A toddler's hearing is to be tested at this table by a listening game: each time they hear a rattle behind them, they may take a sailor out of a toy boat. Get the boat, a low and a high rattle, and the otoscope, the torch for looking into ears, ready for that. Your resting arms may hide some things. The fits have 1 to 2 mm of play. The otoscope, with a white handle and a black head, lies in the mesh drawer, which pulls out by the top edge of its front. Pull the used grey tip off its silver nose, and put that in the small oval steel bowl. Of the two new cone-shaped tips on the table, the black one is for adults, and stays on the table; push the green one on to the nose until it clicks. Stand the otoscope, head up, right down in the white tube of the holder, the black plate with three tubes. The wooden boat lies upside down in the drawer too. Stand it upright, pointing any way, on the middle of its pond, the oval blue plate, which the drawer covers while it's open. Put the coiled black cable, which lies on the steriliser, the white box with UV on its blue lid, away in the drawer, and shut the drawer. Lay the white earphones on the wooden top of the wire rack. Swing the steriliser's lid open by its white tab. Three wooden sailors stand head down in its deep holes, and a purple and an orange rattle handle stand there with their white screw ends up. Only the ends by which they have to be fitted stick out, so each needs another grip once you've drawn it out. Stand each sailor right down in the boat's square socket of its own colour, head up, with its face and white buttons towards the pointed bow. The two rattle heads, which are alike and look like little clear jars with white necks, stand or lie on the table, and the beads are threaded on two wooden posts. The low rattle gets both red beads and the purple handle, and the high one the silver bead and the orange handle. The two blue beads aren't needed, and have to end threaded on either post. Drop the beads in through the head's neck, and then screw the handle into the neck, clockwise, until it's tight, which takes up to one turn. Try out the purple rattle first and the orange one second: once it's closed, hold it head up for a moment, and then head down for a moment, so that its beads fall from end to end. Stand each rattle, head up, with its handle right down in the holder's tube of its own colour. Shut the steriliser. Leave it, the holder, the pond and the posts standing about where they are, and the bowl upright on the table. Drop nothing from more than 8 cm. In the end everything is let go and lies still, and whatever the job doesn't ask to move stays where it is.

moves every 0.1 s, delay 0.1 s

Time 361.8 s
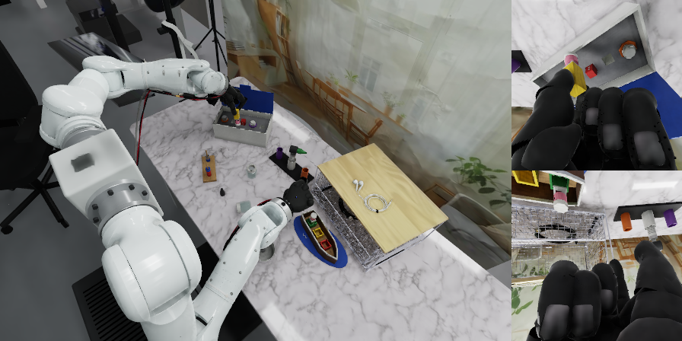C553 R531695379493554584405522478027e458678265 L479694474519590461526533591017e379629440

R482485508517494497500 L514486471482500497490
R482486507516494497500 L515486471482500497490
R482486508516494498500 L514486472482499497490e508509498
R483486508517494498500 L514486471482500497490e508510498
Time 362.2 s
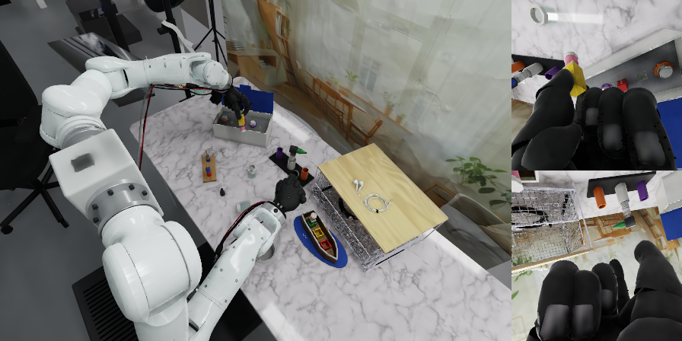C553 R523686383486531594408532476027e454677263 L485689461523576439528555579017e381630440

R482486509517493497500 L514488469481500496490
R482486510517493497500 L513489470482500497490
R482485510517493497500 L512489470482500497490
R483484511517493497500 L513488470482499497490
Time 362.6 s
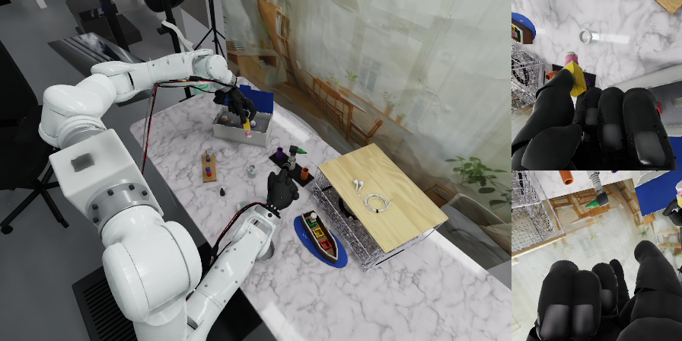C553 R515679386477506597413543477027e453678265 L490684448526555421532573561017e385634440

R483485511516494497500 L513489470482499498490
R483484511516494497500 L513489469481500497490
R486487510514494498500 L513490469481500497490
R489490509511495498500 L512491470481500498490
